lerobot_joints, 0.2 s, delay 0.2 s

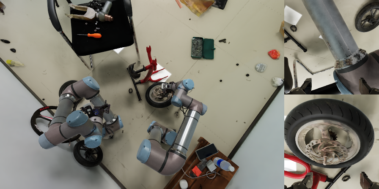R joints 65 -107 120 -94 -65 -85, 394 -211 234, 6 45 -89, -86 48 18, 88. L joints -57 -134 91 4 -81 -150, 224 238 499, 73 26 -63, -11 95 28, 88. Camera 109 -94 1334, 21 6 -98, 8 -100 -4
{"right_j1.pos": 65.3, "right_j2.pos": -107.4, "right_j3.pos": 120.1, "right_j4.pos": -94.3, "right_j5.pos": -64.6, "right_j6.pos": -84.6, "right_grip.pos": 100, "left_j1.pos": -57.4, "left_j2.pos": -134.4, "left_j3.pos": 90.6, "left_j4.pos": 3.8, "left_j5.pos": -80.7, "left_j6.pos": -150.2, "left_grip.pos": 100}

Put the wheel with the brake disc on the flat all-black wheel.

{"right_j1.pos": 70.1, "right_j2.pos": -93.1, "right_j3.pos": 109.4, "right_j4.pos": -89.1, "right_j5.pos": -71.0, "right_j6.pos": -87.3, "right_grip.pos": 100, "left_j1.pos": -57.4, "left_j2.pos": -134.4, "left_j3.pos": 90.6, "left_j4.pos": 3.8, "left_j5.pos": -80.7, "left_j6.pos": -150.2, "left_grip.pos": 100}
